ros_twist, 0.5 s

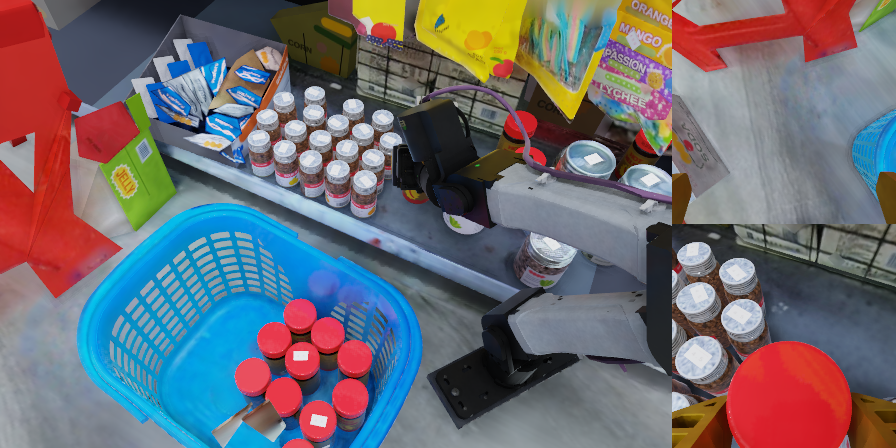R 303 -345 134, 70 -36 -61, -44 -90 1, 51. L 279 349 323, 50 -1 -87, -3 -100 -1, 93. Camera -119 20 735, 51 -26 -82, -45 -89 0

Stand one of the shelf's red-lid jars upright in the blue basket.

right_twist: {linear: {x: -0.059, y: 0.138, z: 0.110}, angular: {x: 0.01, y: -0.05, z: 0.42}}
right_gripper: {position: 0.020}
left_twist: {linear: {x: 0.000, y: 0.000, z: 0.000}, angular: {x: 0.00, y: 0.00, z: 0.00}}
left_gripper: {position: 0.093}
